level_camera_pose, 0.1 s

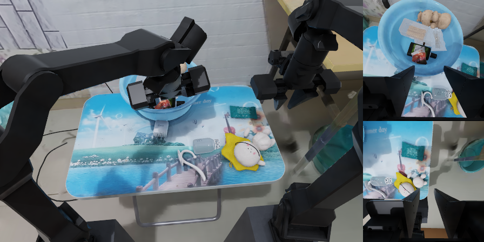R 251 434 383, 0 100 -1, 99 0 11, 30. L -34 438 423, -1 87 50, 97 -12 23, 61. Camera 578, -1 79 61, 100 1 0
R563609346500600499599500511030 L491610356499587550597488523061

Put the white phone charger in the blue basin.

L488613347501586551599494509062
